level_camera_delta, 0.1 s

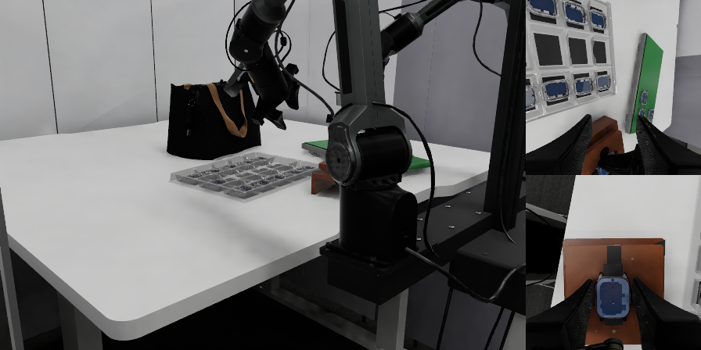R 186 224 960, -20 94 -28, -83 -1 55, 40. L 49 148 1017, 35 69 63, 52 -70 48, 46. Camera 302, 0 27 96, 100 0 0

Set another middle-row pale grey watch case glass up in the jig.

R500492501500500500511 L500500500500500500501
